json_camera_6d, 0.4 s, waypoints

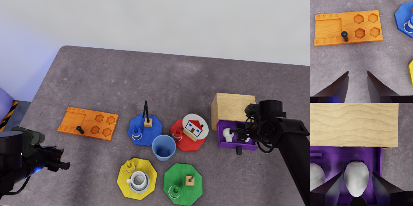R 342 120 740, 4 21 98, 99 9 -6, 42. L -294 143 597, 15 -6 99, 97 22 -14, 25. Camera 782, -1 -51 -86
{"right": {"position": [0.342, 0.120, 0.740], "rotation": [0.097, -0.974, 0.203, 0.994, 0.086, -0.061], "gripper": 0.042}, "left": {"position": [-0.294, 0.143, 0.597], "rotation": [0.207, -0.974, -0.095, 0.966, 0.219, -0.137], "gripper": 0.025}}

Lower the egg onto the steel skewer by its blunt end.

{"right": {"position": [0.341, 0.120, 0.743], "rotation": [0.094, -0.976, 0.194, 0.995, 0.085, -0.055], "gripper": 0.023}, "left": {"position": [-0.294, 0.143, 0.597], "rotation": [0.208, -0.974, -0.094, 0.966, 0.219, -0.137], "gripper": 0.026}}
